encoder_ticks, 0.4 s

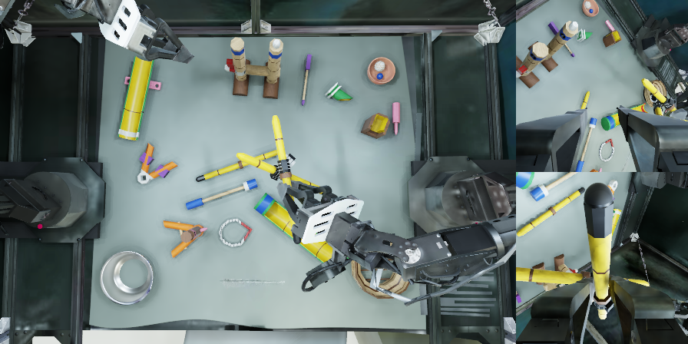R joints 16 -14 24 -52 52 -46, 22 -52 274, 44 68 -59, -13 70 70, 12. L joints 50 -4 -8 -38 78 1, 223 111 353, -12 -69 -71, -64 -50 59, 26. Camera 3 -2 854, 7 0 -100, 0 -100 0
2228,1884,2320,1461,2638,1522,12,2616,2004,1953,1617,2933,2063,26

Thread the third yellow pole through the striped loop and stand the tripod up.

2243,1926,2194,1359,2632,1518,0,2567,1948,1901,1568,3020,1789,26
